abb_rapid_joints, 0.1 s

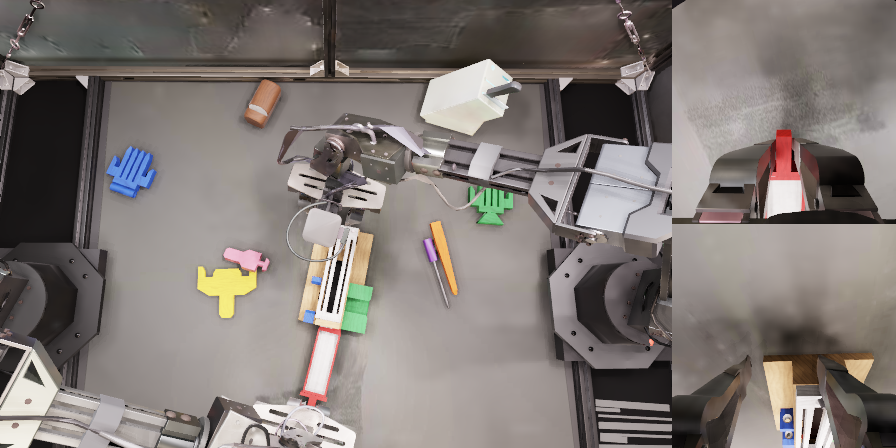R joints -25 37 -11 22 70 -108, 147 -4 26, -36 10 -93, -24 -97 -1, 53. L joints -23 31 2 2 55 78, -169 29 31, -1 -4 -100, 24 97 -4, 11. Camera -3 0 769, 18 -2 -98, 0 -100 2
T_ROB_R: MoveAbsJ [-24.9,37.2,-10.7,21.5,69.6,-107.5], vmax, fine, tool0;
T_ROB_R: g_MoveTo 52.6;
T_ROB_L: MoveAbsJ [-23.4,30.9,1.5,1.7,55.4,78.0], vmax, fine, tool0;
T_ROB_L: g_MoveTo 11.4;

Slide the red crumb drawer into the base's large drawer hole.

T_ROB_R: MoveAbsJ [-24.7,37.2,-10.5,21.6,69.7,-107.6], vmax, fine, tool0;
T_ROB_R: g_MoveTo 52.7;
T_ROB_L: MoveAbsJ [-24.4,33.1,-0.6,2.8,56.9,73.7], vmax, fine, tool0;
T_ROB_L: g_MoveTo 0.0;
